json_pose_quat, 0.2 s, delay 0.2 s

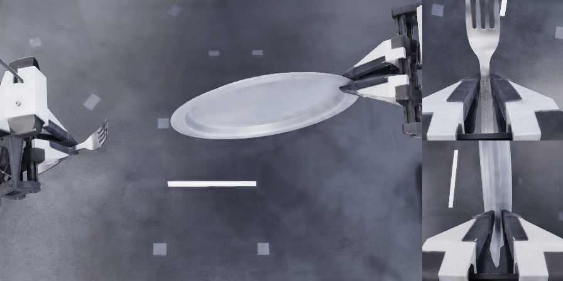R 83 -173 241, 5 79 -61, 99 1 10, 5. L 23 194 160, 4 -56 -83, -98 -17 7, 7. Camera -152 -6 785, 28 1 -96, 0 -100 -1
{"right": {"position": [0.083, -0.173, 0.241], "rotation": [0.280, -0.614, -0.655, -0.340], "gripper": 0.005}, "left": {"position": [0.023, 0.194, 0.160], "rotation": [0.212, 0.739, -0.607, 0.201], "gripper": 0.007}}

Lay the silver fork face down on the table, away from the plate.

{"right": {"position": [0.104, -0.143, 0.247], "rotation": [0.234, -0.579, -0.682, -0.380], "gripper": 0.000}, "left": {"position": [0.017, 0.184, 0.224], "rotation": [0.223, 0.471, -0.749, 0.409], "gripper": 0.000}}
